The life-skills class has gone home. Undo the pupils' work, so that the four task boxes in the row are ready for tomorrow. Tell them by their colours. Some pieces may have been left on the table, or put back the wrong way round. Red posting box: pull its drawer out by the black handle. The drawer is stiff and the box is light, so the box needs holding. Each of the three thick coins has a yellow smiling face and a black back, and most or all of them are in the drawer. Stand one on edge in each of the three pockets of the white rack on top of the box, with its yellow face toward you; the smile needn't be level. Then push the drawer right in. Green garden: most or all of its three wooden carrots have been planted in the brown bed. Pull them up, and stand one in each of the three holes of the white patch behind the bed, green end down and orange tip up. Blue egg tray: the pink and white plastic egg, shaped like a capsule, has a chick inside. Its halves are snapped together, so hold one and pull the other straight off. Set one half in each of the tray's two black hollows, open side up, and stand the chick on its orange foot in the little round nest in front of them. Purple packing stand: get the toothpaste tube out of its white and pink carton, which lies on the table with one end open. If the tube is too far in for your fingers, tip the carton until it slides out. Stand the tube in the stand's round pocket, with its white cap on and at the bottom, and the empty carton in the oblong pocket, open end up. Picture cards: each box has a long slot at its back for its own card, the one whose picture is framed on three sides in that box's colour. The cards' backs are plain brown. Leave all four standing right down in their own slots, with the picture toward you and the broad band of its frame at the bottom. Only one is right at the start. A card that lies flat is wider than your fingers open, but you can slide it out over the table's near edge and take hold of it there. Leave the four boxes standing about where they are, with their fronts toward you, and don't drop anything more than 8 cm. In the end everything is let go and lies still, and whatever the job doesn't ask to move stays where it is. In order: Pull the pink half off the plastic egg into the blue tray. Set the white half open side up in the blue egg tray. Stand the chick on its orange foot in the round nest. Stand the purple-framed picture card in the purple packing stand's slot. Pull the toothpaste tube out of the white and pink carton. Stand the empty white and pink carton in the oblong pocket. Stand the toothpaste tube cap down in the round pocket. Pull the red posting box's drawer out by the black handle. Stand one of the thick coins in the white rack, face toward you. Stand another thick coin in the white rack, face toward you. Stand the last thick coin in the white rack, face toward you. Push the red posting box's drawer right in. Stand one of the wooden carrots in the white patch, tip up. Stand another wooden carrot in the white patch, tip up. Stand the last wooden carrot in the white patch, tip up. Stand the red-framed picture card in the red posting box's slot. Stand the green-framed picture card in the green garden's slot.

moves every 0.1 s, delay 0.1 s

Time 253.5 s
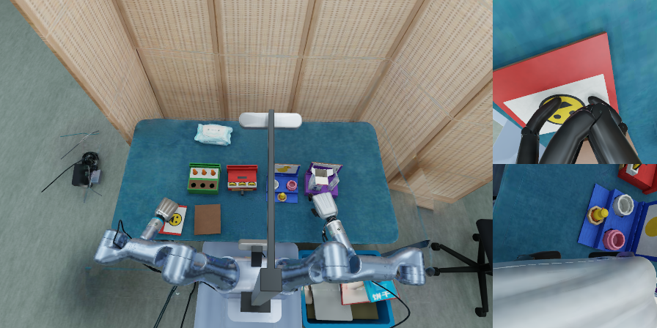C562 R572795357457587524475462589032e627727280 L409834356525596492542497591034e392729299

L491509468497511502500
L491509469497511502500
L494507476497506501500
L494509478497505501500
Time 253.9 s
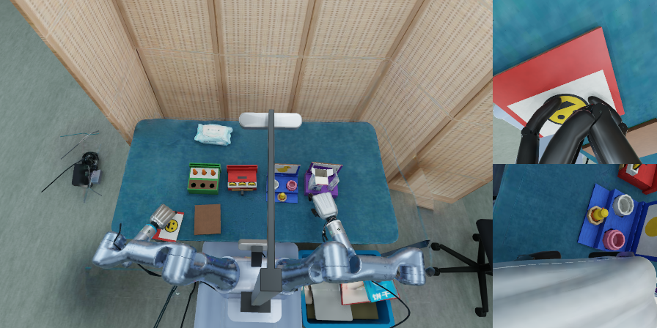C562 R572795357457587524475462589032e627727280 L406834348523597489555496584034e392730297

L495509478497506501500
L495510477496506502500
L495508480496504502500
L495508482496504502500
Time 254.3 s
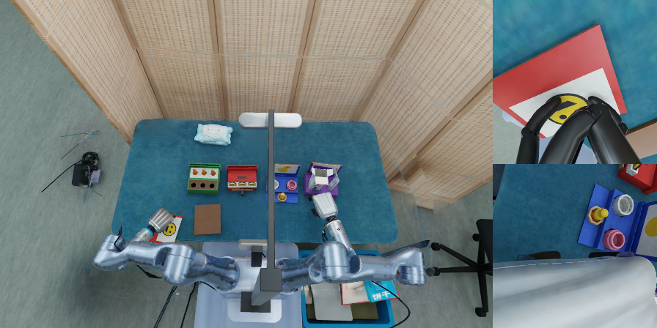C562 R572795357457587524475462589032e627727280 L405834344522597488561496579034e392731296

L496508482496504501500
L496508483496504501500
L496507483497503501500
L496507483497503502500
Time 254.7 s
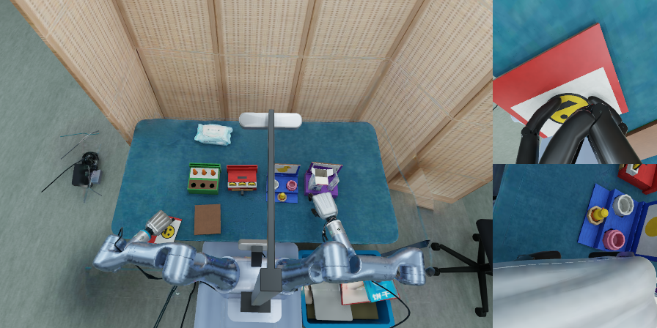C562 R572795357457587524475462589032e627727280 L404834341521597486565497576034e393732295

L497508486497502501500
L498508489497501501500
L499507490497500501500
L499507491496500502500
